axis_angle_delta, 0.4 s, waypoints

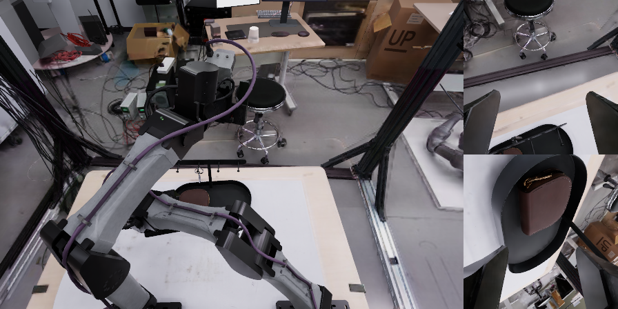R 280 162 109, 57 0 -82, 81 15 57, 69. L 421 -3 409, 90 -33 -28, -34 -94 0, 87. Camera -92 -13 809, 65 0 -76, -1 -100 -1

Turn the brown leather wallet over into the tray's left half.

right position: -0.6 0.4 1.3; rotation: 0.43 0.63 0.65 2.2; gripper: 7.0
left position: 0.0 0.0 0.0; rotation: 0.14 -0.93 -0.35 0.1; gripper: 8.7
